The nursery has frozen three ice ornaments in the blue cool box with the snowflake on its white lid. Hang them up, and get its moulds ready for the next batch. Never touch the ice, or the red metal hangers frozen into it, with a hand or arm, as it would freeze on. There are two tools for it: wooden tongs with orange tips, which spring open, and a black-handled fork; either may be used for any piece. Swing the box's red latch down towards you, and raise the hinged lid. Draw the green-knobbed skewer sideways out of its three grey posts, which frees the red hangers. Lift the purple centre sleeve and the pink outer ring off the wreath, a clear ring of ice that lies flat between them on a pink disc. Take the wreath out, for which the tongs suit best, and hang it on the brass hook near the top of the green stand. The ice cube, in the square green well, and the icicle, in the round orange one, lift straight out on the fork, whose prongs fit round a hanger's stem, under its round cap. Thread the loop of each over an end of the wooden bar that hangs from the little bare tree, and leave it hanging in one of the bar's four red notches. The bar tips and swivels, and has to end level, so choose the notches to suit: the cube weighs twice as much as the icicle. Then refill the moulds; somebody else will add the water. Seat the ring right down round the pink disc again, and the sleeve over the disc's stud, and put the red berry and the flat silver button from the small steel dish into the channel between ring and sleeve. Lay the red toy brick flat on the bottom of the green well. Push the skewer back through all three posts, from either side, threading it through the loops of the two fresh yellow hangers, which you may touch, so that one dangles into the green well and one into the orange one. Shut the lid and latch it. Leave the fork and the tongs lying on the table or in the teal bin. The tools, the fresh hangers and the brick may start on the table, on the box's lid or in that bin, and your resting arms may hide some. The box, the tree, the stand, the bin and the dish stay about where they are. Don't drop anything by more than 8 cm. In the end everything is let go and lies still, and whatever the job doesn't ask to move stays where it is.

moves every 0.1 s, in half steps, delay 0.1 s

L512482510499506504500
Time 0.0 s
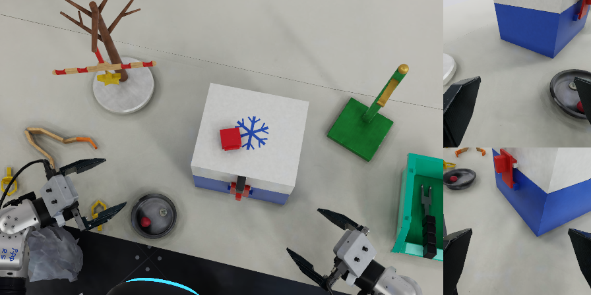C572 R535714282426528561564501577082e551698212 L455716303585522547547508412082e419701237

L526464519496514509500
L550438527493524516492
L567424530488528521492
L582420525480528524483
L589426517474526525486
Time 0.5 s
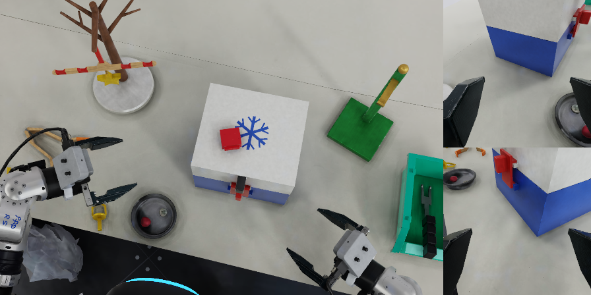C572 R535714282426528561564501577082e551698212 L464703309588533534532511406072e417696250

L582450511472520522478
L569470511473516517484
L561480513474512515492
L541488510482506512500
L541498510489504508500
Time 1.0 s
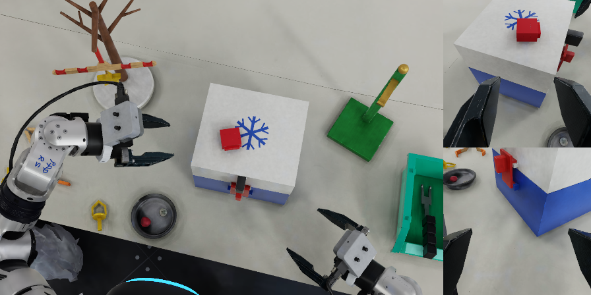C572 R535714282426528561564501577082e551698212 L482690313587548514516501401047e423684272

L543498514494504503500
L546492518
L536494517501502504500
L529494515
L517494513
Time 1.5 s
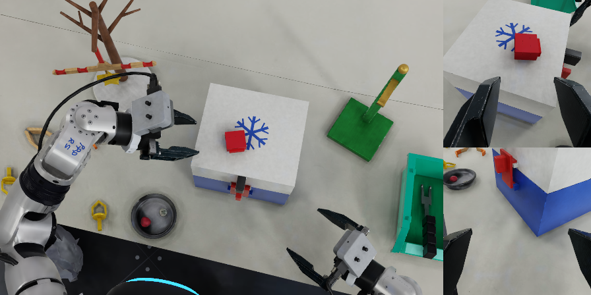C572 R535714282426528561564501577082e551698212 L492689314586550507510495401047e430682278

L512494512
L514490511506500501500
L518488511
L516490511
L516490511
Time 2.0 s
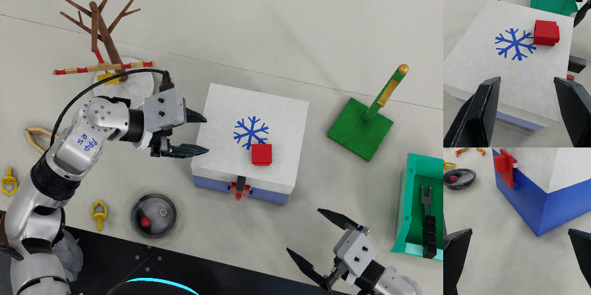C572 R535714282426528561564501577082e551698212 L496690315586551506509495401047e433681280

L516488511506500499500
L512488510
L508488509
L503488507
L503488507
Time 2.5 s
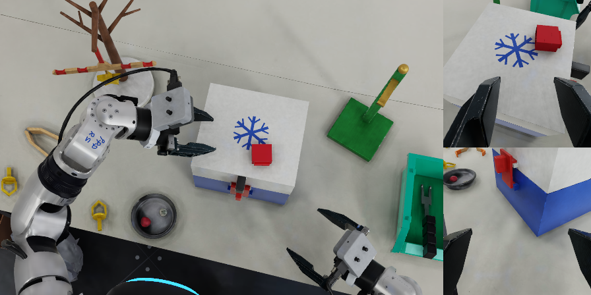C572 R535714282426528561564501577082e551698212 L498690315586551505509496400047e435681281

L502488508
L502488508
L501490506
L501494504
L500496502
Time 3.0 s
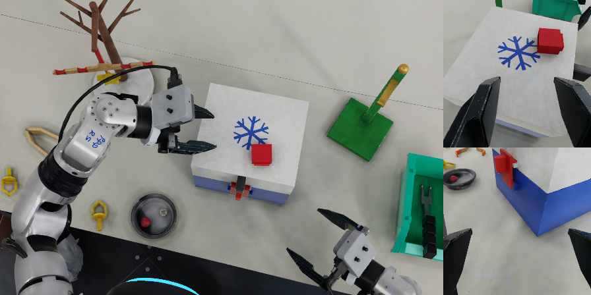C572 R535714282426528561564501577082e551698212 L498689316586551507509498400047e436681281

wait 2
L517494491500504498500
L531492482502506498500
L540496476500508498500
L536500475498508500500
L530504478496508501500
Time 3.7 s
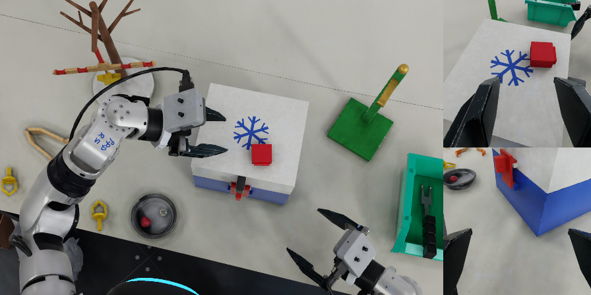C572 R535714282426528561564501577082e551698212 L504687313587549504506499400047e439681282

L525504481496506501500
L519506484
L514506487498504502500
L514506489
L516508489501504504500
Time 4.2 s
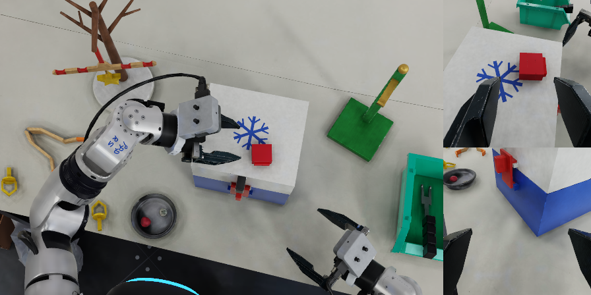C572 R535714282426528561564501577082e551698212 L508687311587549501502498400047e442682283

L516508489
L514508489501504504500
L509506492
L504506497
L502504498
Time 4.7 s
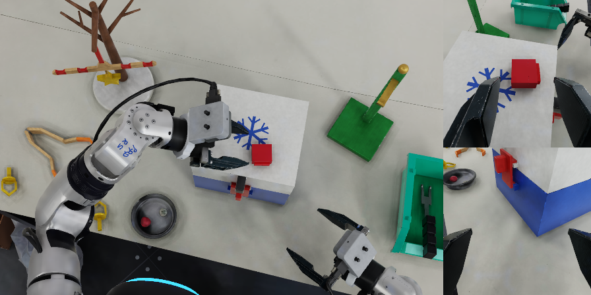C572 R535714282426528561564501577082e551698212 L511688309586550499500499400047e444682283

hold
hold
hold
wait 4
L512514500
L520524500
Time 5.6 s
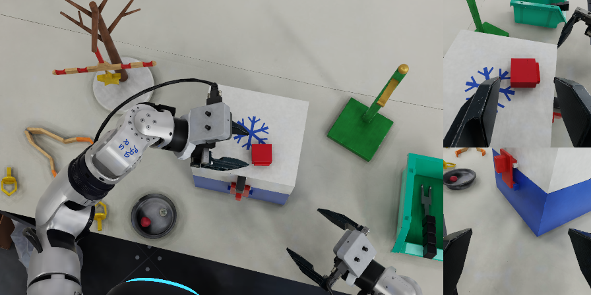C572 R535714282426528561564501577082e551698212 L512689308586551499499498400047e444682283

L521526502
L515526503
L513522504
L513520504
L507516503
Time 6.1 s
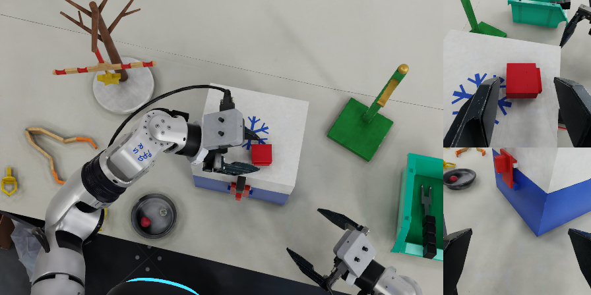C572 R535714282426528561564501577082e551698212 L516693308586551498499499400047e447684283

L507516503
L509516502
L511516502
L509516502
L505512503
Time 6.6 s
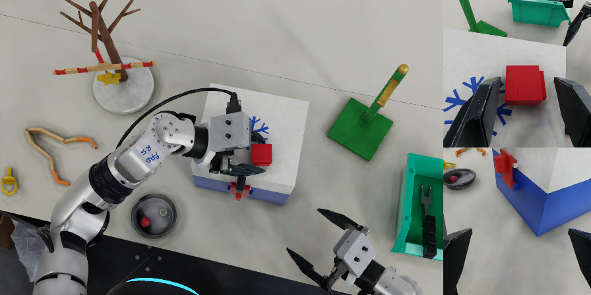C572 R535714282426528561564501577082e551698212 L518696308586551498499499400047e448685282

L500508502
L498506502498498500460
L500504500498498500460
L500504500498498500468
L498504500498498500468
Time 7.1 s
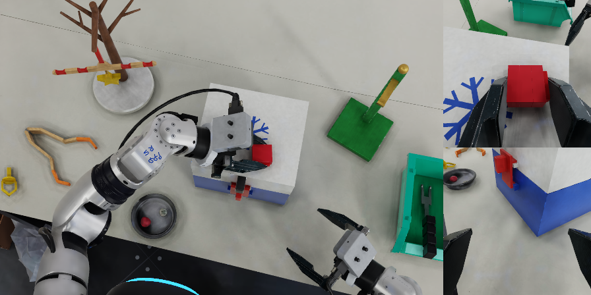C572 R535714282426528561564501577082e551698212 L519696308586551499500499400032e449686282

L498502500498500500468
hold
hold
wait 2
R490500500500506502500 L498478500
R480500500501514504500 L498454500
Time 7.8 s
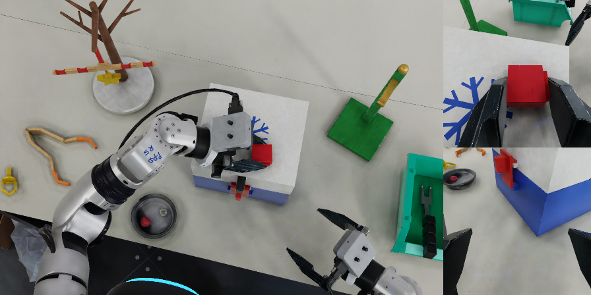C572 R535714282426528561564501577082e551699211 L519696308586551499500498400032e449685282

R467498500503524506473 L475442507499498496490
R462494503507528505473 L453442509498498490490
R470494504507522503487 L457458508498498492490
R473492505506520501465 L454468507498500490490
R470492504506522501466 L441476509498498490490
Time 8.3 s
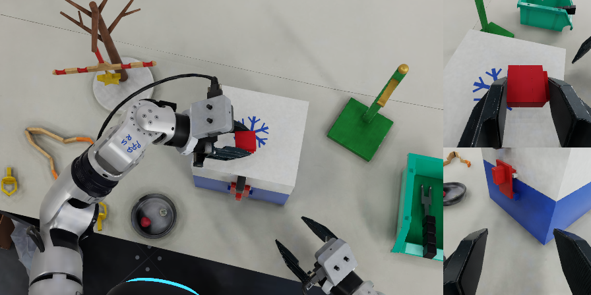C572 R529713282437523574576502564048e544701204 L511688311587550501504496400032e444681283

R464492503506524501481 L428474516498498488490
R472492501504516501500 L452476507500500490490
R466490504504516499478 L451484509500498490490
R461490508504520499478 L439494512500496492490
R451486508504524501492 L426494516500494492490
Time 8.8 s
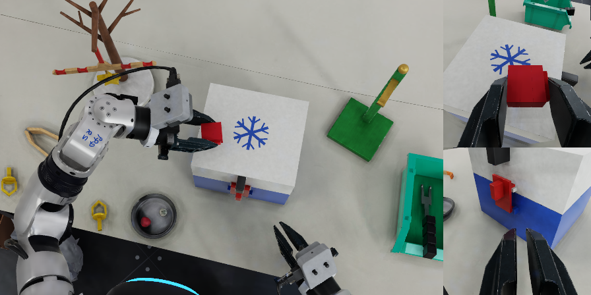C572 R523711283450519585586500551004e538702200 L497687314589546503508492401032e435682280

R462490505502516500500 L451490509502498491490
R461488512502514500500 L453506509503496495490
R459488518500516500500 L447522510504492497490
R452486524498520502500 L433532513504488499490
R460488516500512502500 L455516511506494499490
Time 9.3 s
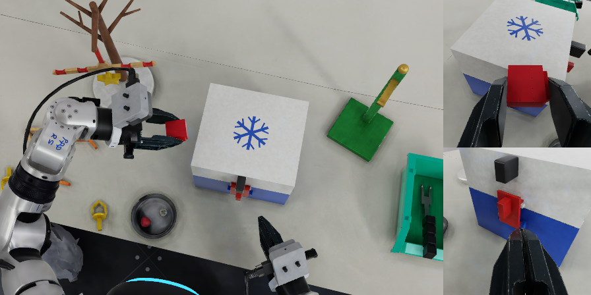C572 R516709286465519592593500536000e530705199 L483691317589545508514489402032e427684275

R468492512500508502500 L463522509508494500490
R472492514500508500500 L460540506507492503490
R470488516498508502500 L450558506507490507490
R476492511 L465534509509492504490
R482496503 L471536508511494504490
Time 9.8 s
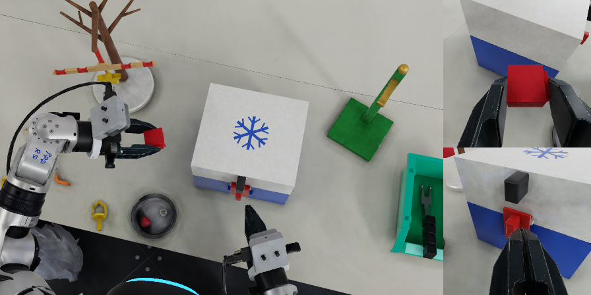C572 R512707290474519594596500527000e527708203 L474702317588546513520489403032e422688269

R487496498 L470550504511494506490
R489494498e508498500 L467566500509494506490
R489492498e508498500 L478542500509496504490
R487492498 L482544499509498504490
R490492500 L483552497509498502490
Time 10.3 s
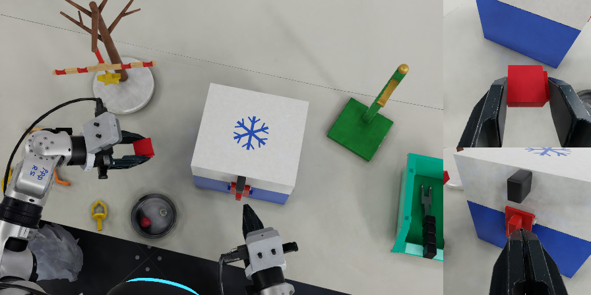C572 R511708290474521594596500526000e527708204 L468714317585549519525494403032e421692264

R494496501 L483560497507498503490
L487542496507500503490
L491536498505502503490
L495534497
L497534496
